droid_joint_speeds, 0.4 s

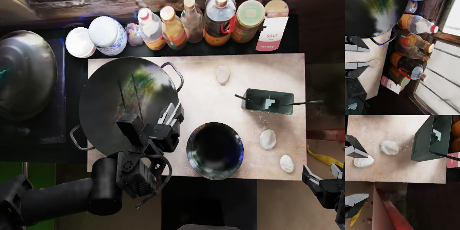R joints 71 -31 -30 -155 -57 55 -21, 162 -311 143, 46 4 -88, 9 -100 0, 68. L joints -13 64 -67 -145 76 -9 58, 326 96 235, 77 -32 -56, -7 -91 41, 19. Camera 280 12 871, 5 14 -99, 1 -99 -14

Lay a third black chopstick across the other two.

[0.00, 0.00, 0.00, 0.00, 0.00, 0.00, 0.00, 0.36, 0.42, -0.55, -0.12, 0.39, -1.13, -0.16, -0.13, 0.81]
